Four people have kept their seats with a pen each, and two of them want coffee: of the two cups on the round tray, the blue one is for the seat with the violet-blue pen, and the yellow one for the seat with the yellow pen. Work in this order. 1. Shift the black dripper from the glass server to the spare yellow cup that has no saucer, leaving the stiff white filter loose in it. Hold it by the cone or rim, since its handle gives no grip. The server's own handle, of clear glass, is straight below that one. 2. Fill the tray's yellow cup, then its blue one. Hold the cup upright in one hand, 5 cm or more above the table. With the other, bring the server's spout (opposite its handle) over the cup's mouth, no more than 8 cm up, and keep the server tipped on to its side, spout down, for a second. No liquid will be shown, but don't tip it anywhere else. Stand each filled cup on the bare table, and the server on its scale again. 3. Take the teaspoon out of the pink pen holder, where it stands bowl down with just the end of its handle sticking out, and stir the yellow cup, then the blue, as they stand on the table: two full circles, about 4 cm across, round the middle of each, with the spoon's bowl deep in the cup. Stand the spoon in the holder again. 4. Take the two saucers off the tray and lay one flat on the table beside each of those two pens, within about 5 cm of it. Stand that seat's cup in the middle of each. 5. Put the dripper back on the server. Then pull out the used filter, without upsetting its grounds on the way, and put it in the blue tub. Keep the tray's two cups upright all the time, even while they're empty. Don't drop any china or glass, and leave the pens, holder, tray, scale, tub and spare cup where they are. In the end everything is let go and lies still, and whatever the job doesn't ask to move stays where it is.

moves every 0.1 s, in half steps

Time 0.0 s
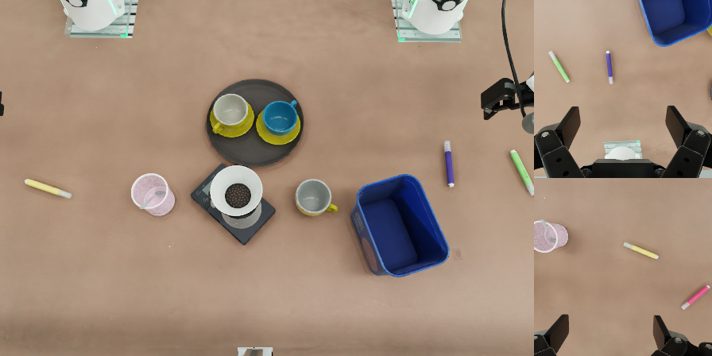C571 R370667336500599512400500496088e367596447 L609665331503600507401503512088e625595444

R528506497490494488500 L470510497498496504460
R554512495482488478500 L440520493498492510460
R598522496467476461500 L392536488496486516460
R628526505457470449500 L356546483496482522470
R646526515449466441500 L338554481494480524485
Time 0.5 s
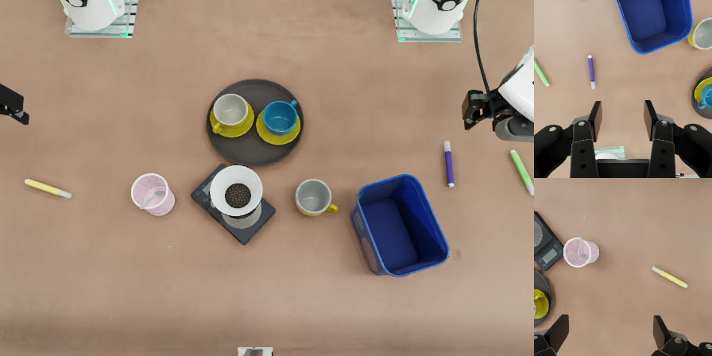C571 R385672330520598497403519483088e366595451 L594669330496600505400496506045e623596443

R650526523445464437500 L332556481495478526494
R651528525443464441500 L334554481495478528500
R648532523443466447500 L338552481495478528500
R648534515445468459500 L340550481495476528500
R648536509445468469500 L340548481497476528500
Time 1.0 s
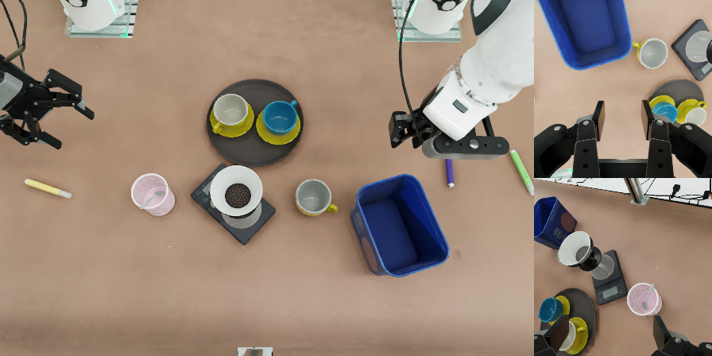C571 R416678330557578474423540450088e366593461 L563680326480598499402480494042e619598438

R650534501446470481500 L338548481497476528500
R650534493446472489500 L338548481497476528500
R650538483448474499500 L336548479497476528500
R650544475448476507500 L336548481497478528500
R645546467450478509500 L336548479497478528500
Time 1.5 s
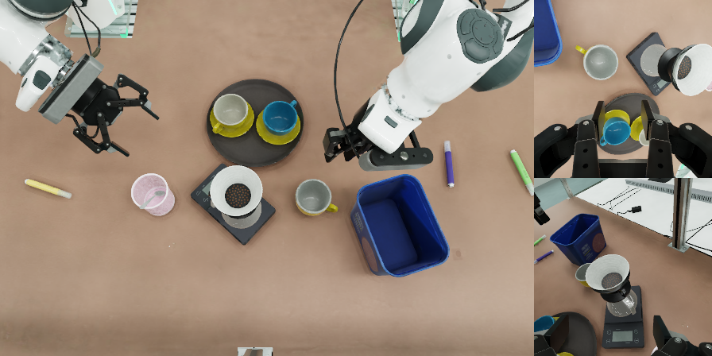C571 R446685331568563462437522425088e372594456 L532691323465593492408464483042e612603431

R645542461450480511500 L336548477497478528500
R619532458458484509500 L345556473496480524500
R593524458466488507500 L353564471498482522500
R553510463478494504500 L387564470500486516500
R525498469488500502500 L417560472502492512500
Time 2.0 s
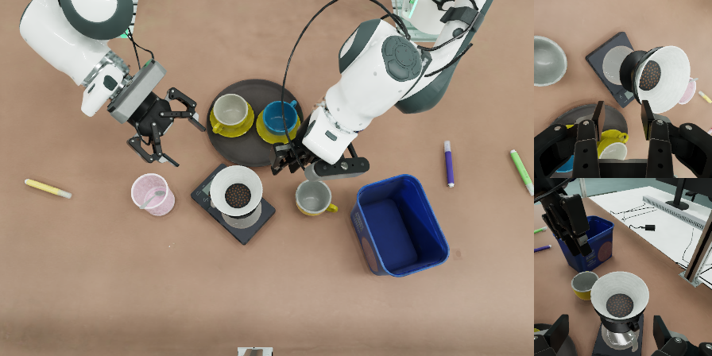C571 R465693327569558456446502416088e382598447 L507704321456589486415454475042e604610423

R508488476492502500500 L451534475502494508500
R504484484494502498500 L474508477500496506500
R502486488 L484490482500496506500
R502488490 L488482488500496506500
R502492492 L490482492
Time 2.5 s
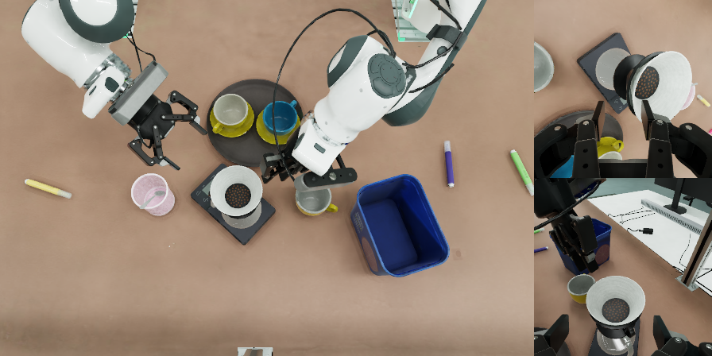C571 R466692326569556455445500416088e382598446 L504708319454588485416452474042e601615419

R500494494 L492486496
L492490498
L494494500
L496498500
hold
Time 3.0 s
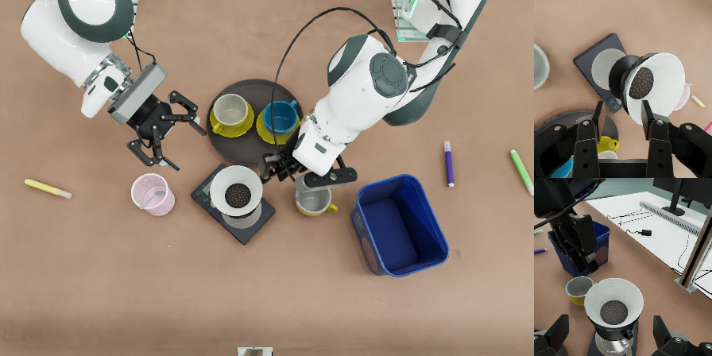C571 R466691325569556454445500417088e382598446 L503706318453587485417451473042e601615419

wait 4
L490518498
L480536496
L472554495
L464564493
L460568491
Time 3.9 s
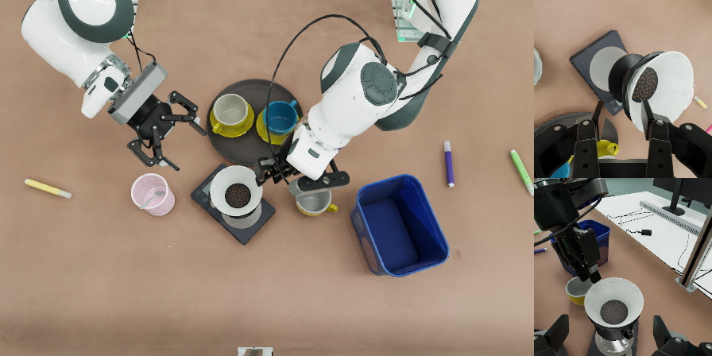C571 R466691325569556454445500417088e382598446 L500712318453587486418450472042e600617417

L458568489
L462560489
L466554487
L478534486
L490518488496502496500
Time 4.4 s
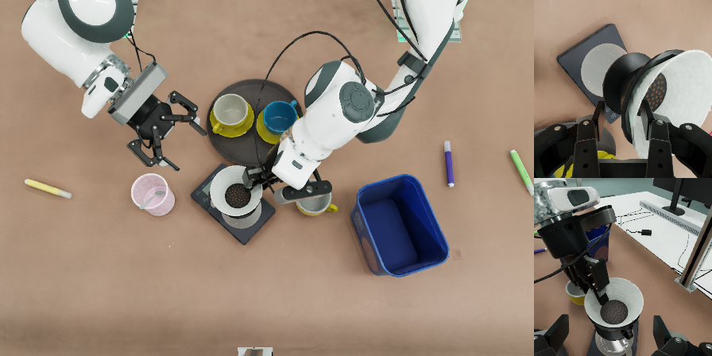C571 R466691325569556454445500417088e382598446 L493723318451586487418449472042e595625412

L498506490496502494500
L502500492496502494500
L504500494496502494500
L506502496496502494500
L506504496496502494500
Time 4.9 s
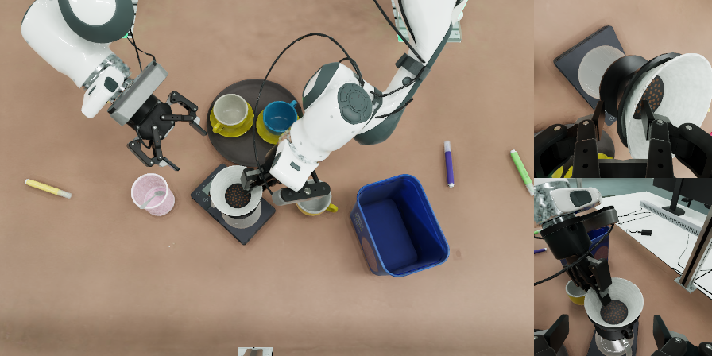C571 R466691325569556454445500417088e382598446 L492723317451586486418449472042e594625412

L506504498498500494500
L504502498
hold
hold
hold
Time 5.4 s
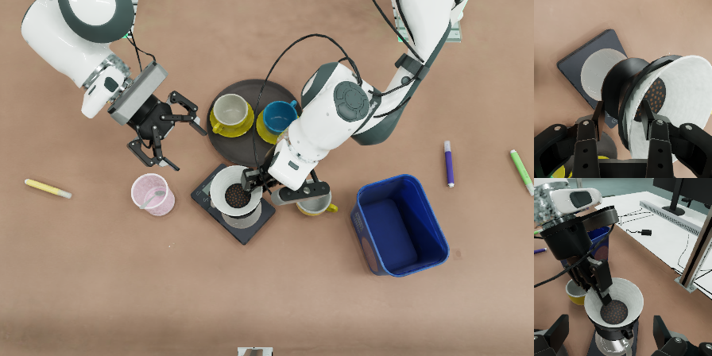C571 R466691325569556454445500417088e382598446 L493723317453587485417451473042e594626412

hold
L502502502500502500460
L500500502500502500460
L500500502500500500460
L500500502500500500475
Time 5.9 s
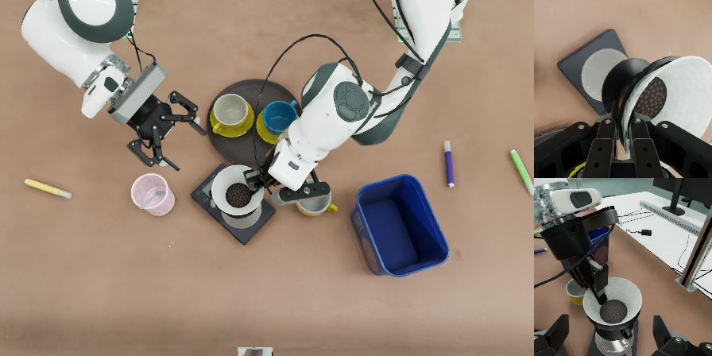C571 R466691325569556454445500417088e382598446 L493723317453587485417451473008e594625412

L500500502500500500490
L502502502500500500493
L502502502500500500493
L502502502500500500493
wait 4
L502494502
L502486502
L502462502
L504438502
L542430511500482500493
L582424520500462500493
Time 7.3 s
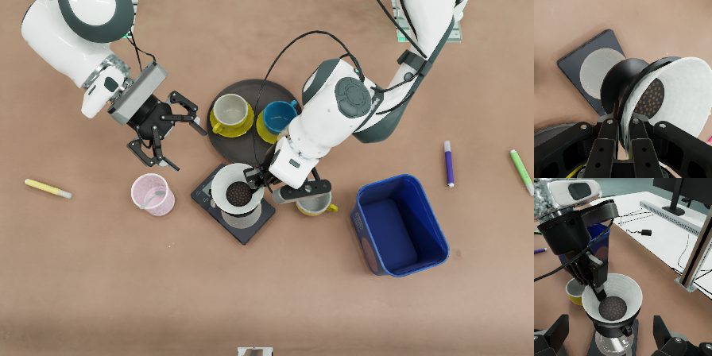C571 R466691325569556454445500417088e382598446 L493721317453587484418451472007e594624413

L629440533500444500493
L661456549498432500493
R512526494 L675468560498426500493
R522550488 L677474568498424500493
R534576481 L651492563498436500493
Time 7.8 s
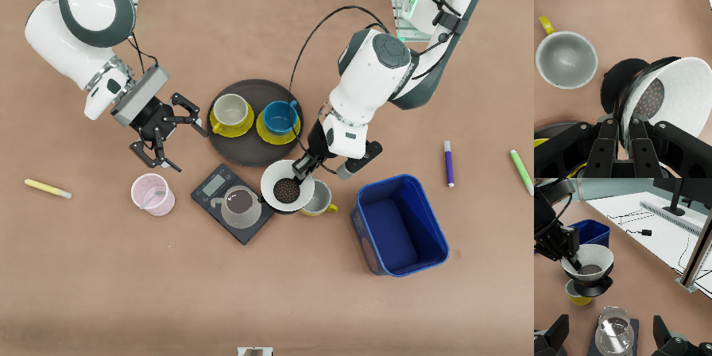C571 R467694325569555454445500417088e384599444 L521717321466588467438453438007e601608427

R542594475 L623508556496446502493
R547600471 L581532538496464504493
R549600469 L549550525496478504493
R549596469 L522554512496488502493
R549592469 L506550498496494502493
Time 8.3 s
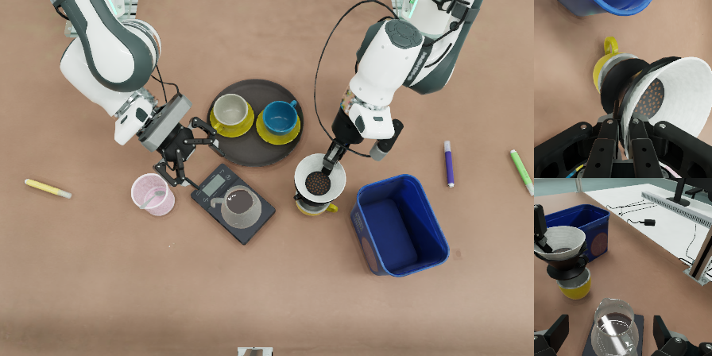C571 R473713321569556454445500417088e392607433 L536727329474589461451454427007e602605433

R547580473 L496530490494496504493
R544570475 L492510486494498504493
R532542483 L490494486494498506493
R522518488 L490482486494498506493
R512498494 L490478486496498506493
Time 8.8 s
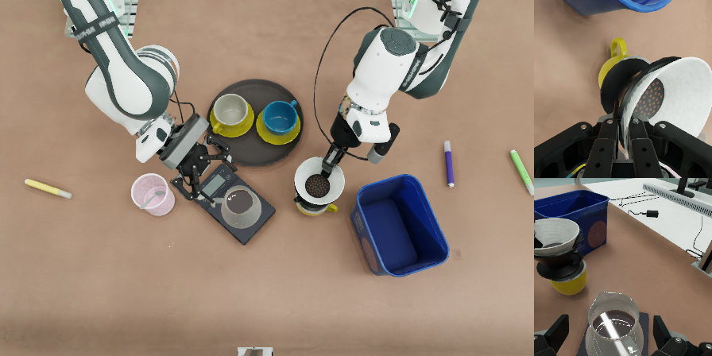C571 R479725318569557455445500417088e398615425 L536732329474588461450453427007e600607431

R508488496 L492480486496498506493
R506488500 L494482488496498504493
R504492502 L496486492
R502494504 L498492496
R502496504 L500496500
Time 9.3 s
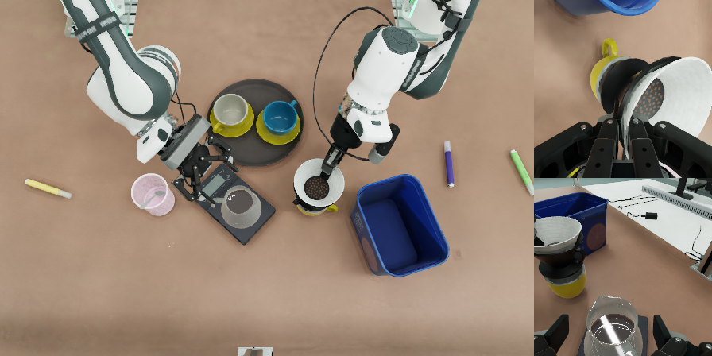C571 R480724317569556454445500417088e398615425 L535730327473587459453451427007e601607431

R500496504
R500496504
R498496502 L500498504
R498496502 L500498504
R498496502 L500498504
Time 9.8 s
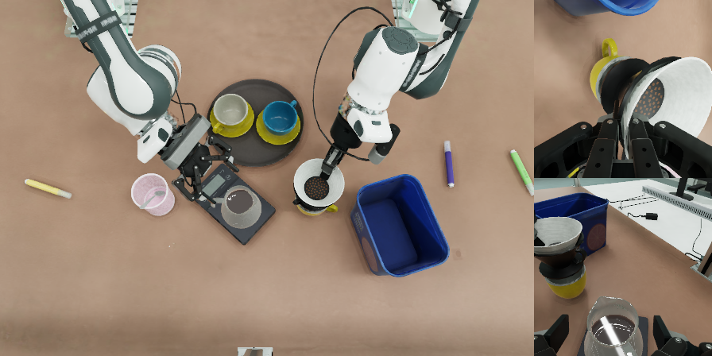C571 R480723317569556454445499417088e398615425 L535730327473587459452451427007e601607431

R498496504
R498498504
R498500504
R498502506
R498502506 L504500500
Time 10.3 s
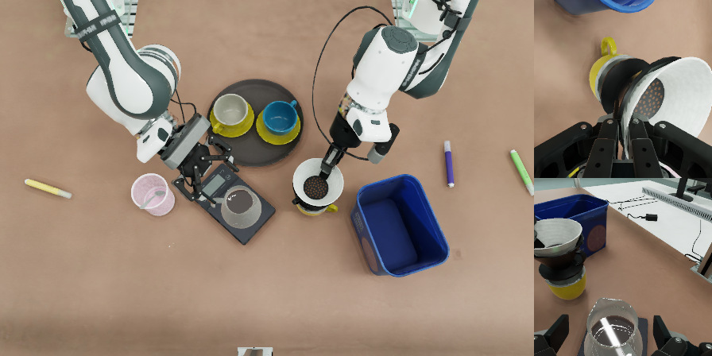C571 R480723317569556454445499417088e398615426 L535729327473587459452450428007e600607431

R498502506
R498500504
hold
hold
hold
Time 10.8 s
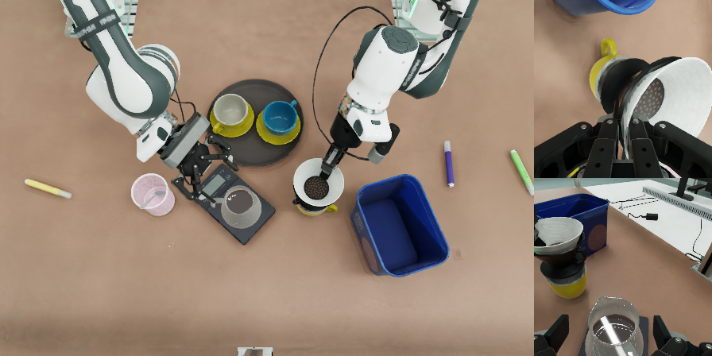C571 R480723317569556454445500417088e398615426 L535729327473587458452450428007e600607431

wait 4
L500506500
L498514496
L498520496
L498524494
L496528494
L494532492
L492528488
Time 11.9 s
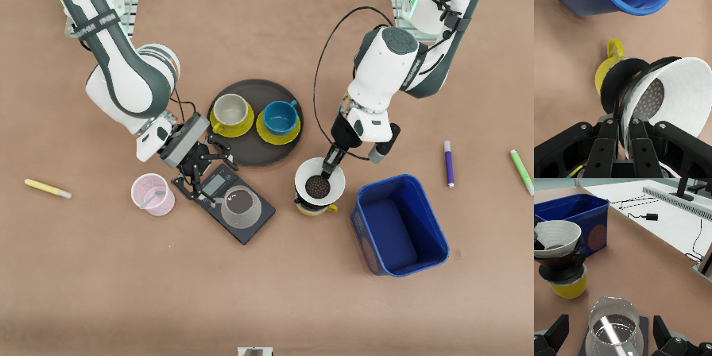C571 R480723317569556454445500417088e398615426 L536731328474587459452452427007e600607431

L490524488
L490520488
L490516486
L488516486
L488516488
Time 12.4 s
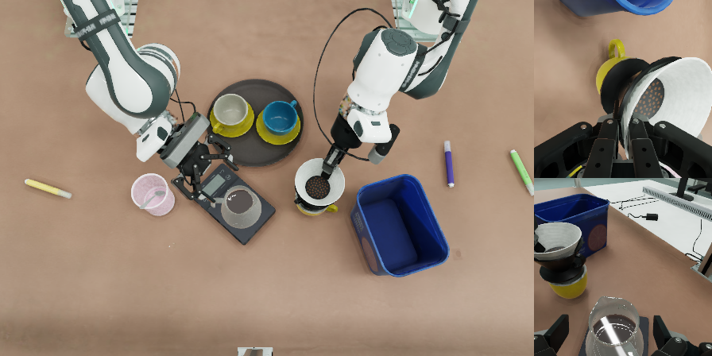C571 R480723317569556454445500417088e398615426 L536732328474587459452451427007e600607430

L490516488
L492512486
L496506486
L498500490
hold
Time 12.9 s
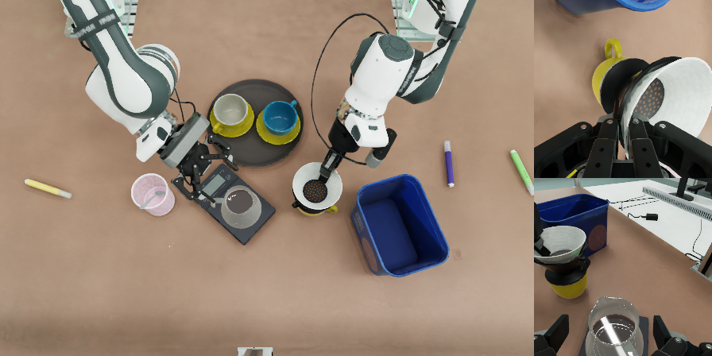C571 R479723317569556454445500417088e398615426 L535734326473587458452450428007e599609428

hold
L500500504
L500498504
L500498504
L500498504
L500498504
L500498504
L500498504
L500498504
L500498504502500500531
L500498504502500500531
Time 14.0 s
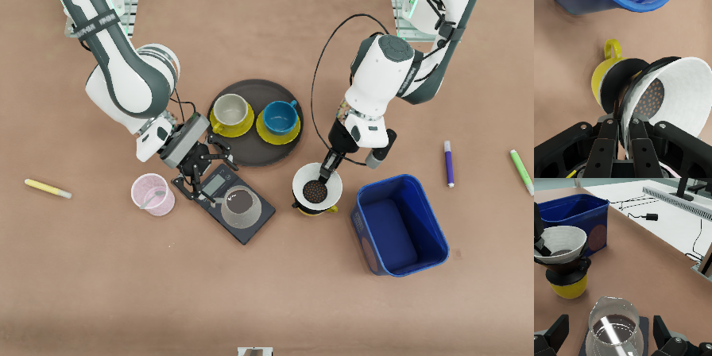C571 R480723317569556454445500417088e398615426 L535734326473587458452450428012e599609428

L510470518502500500531
L521442532502500500520
L519414556506496504508
L520394578512492506500
L478412602532476519500
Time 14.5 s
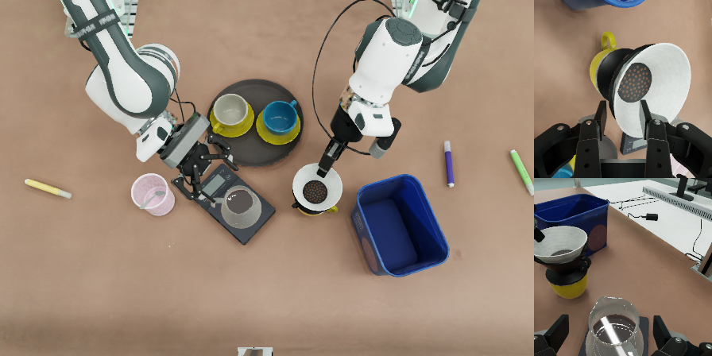C571 R480723317569556454445500417088e398615426 L534723331471587461455452425038e603604434

L434438617551462533500
L394472622561452541500
L370496617565448545500
L362518603565446543500
L360532591563446543500
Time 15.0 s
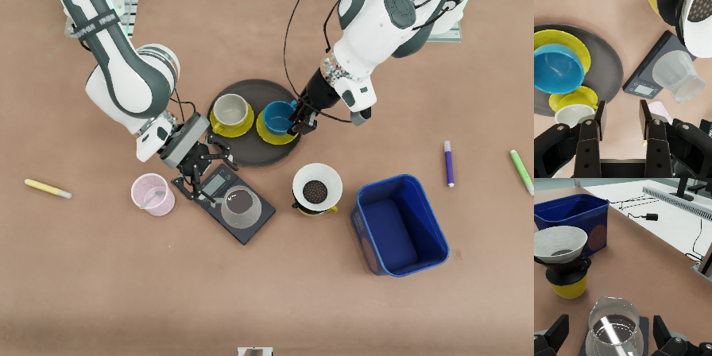C571 R480723317569556454445500417088e398615426 L512716355453587485489478403038e605600442

L360550579561444539500
L359564573557444537500
L367584561551448531500
L377598549545452527500
L410604520528464515500
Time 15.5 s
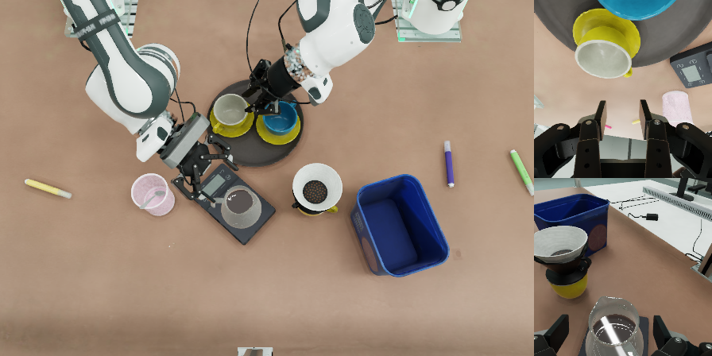C571 R480723317569556454445500417088e398615426 L488723373437577497518511402038e596605437

L442602493516478508500
L473576473506486502500
L493548466502490500500
L503526468500492498500
L508514476500494498500
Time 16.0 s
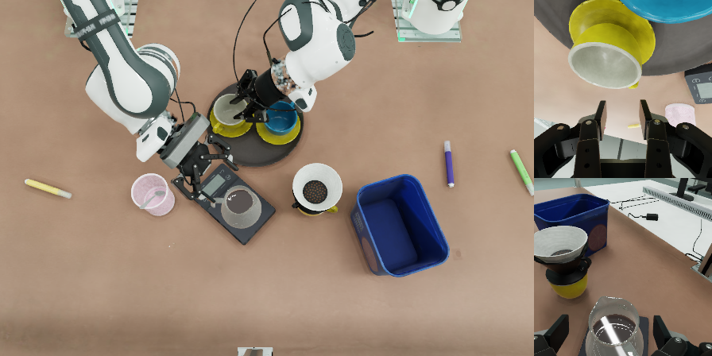C571 R480723317569556454445500417088e398615426 L479734374434575498524519405038e590613429

L510512482500494498500
L510516486500494496500
L510516490
L506514494
L502510498
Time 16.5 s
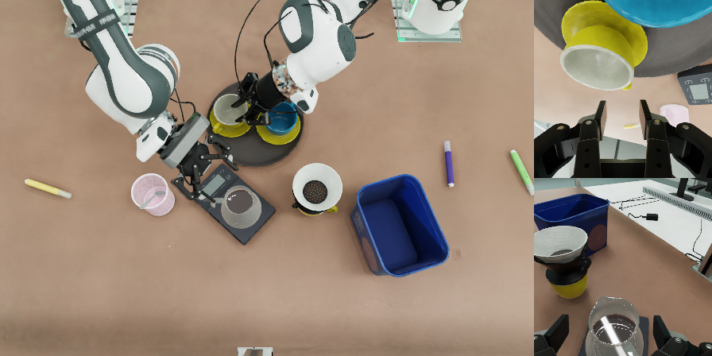C571 R480723317569556454445500417088e398615426 L481735372434575496527518405038e590614429

L500506498
hold
hold
hold
hold
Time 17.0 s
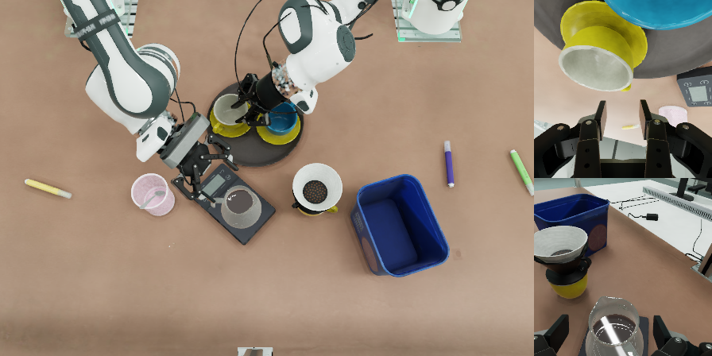C571 R480723317569556454445500417088e398615426 L480736372435575496528519406038e589614428

hold
hold
R508518494 L496520500
R518536490 L490540500
R526552483 L484558498
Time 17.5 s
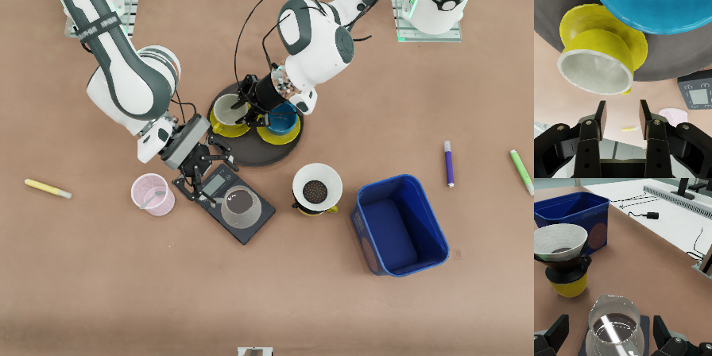C571 R480725317569556455445500416088e399616425 L480738372435576496528519406038e588616427

R532560477 L478568496
R536564475 L476568494
R537562473 L476564492
R537556473 L482542492
R535550473 L486520494
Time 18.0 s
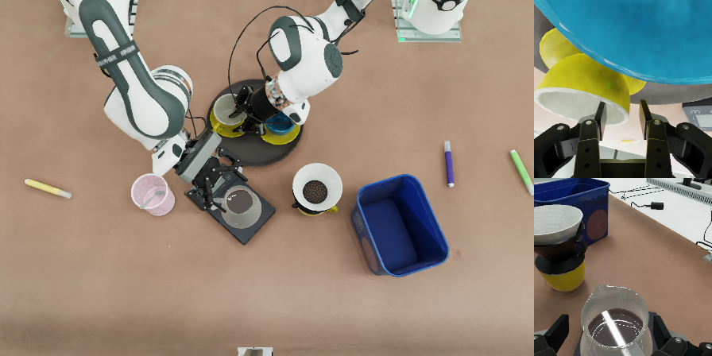C571 R484736315569557456446501416088e403624420 L478750372436577497527519406038e584623422

R526530477 L492504496
R516514482 L494494498
R510500486 L498492500
R506492488 L500494502
R504490492 L500494502
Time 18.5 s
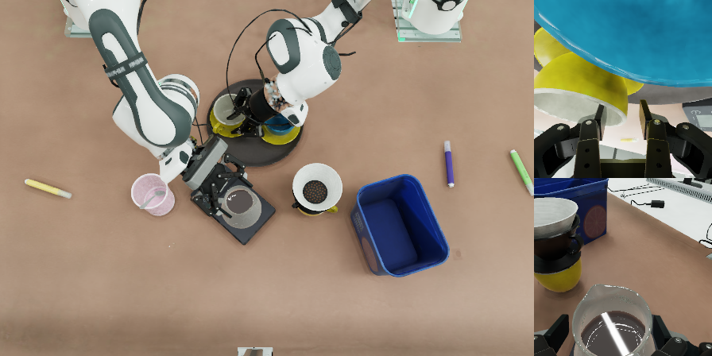C571 R487740313570556455445501416088e406628417 L476751371435576496527519406038e583625421

R502494496 L502496502
L502496502
L502496502
L502496500
L502496500
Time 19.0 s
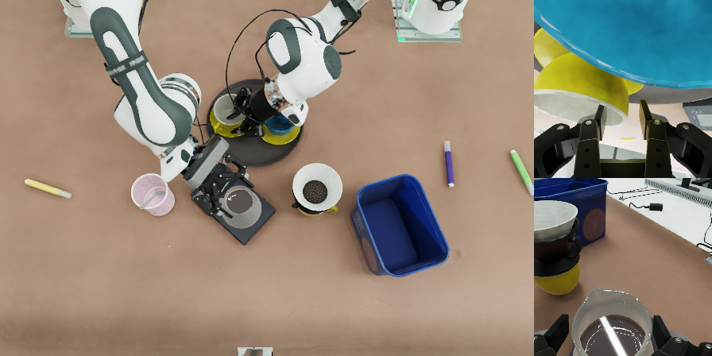C571 R488740312569556454445500417088e407628418 L476750371435576496527519406038e583625421

L502496500
L502496502
L502496502
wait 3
L504500502
L504502502
L504502504
R500500500502500500460 L504502502500500500462
